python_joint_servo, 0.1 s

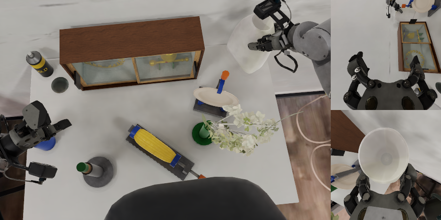R joints -9 -40 25 -64 -14 -16 60, 621 -331 203, 50 30 -81, 48 -88 -3, 88. L joints -76 -11 104 -109 86 42 44, 389 251 328, 49 -87 6, 1 -6 -100, 120. Camera 188 12 975, 28 -3 -96, -9 -100 0
right.servo_j([-0.162, -0.706, 0.429, -1.119, -0.236, -0.285, 1.042])
right.gripper.move(0.088)
left.servo_j([-1.325, -0.200, 1.823, -1.898, 1.503, 0.738, 0.770])
left.gripper.move(0.120)

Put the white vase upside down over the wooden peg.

right.servo_j([-0.142, -0.689, 0.445, -1.130, -0.194, -0.273, 1.089])
right.gripper.move(0.048)
left.servo_j([-1.267, -0.131, 1.696, -1.940, 1.578, 0.671, 0.703])
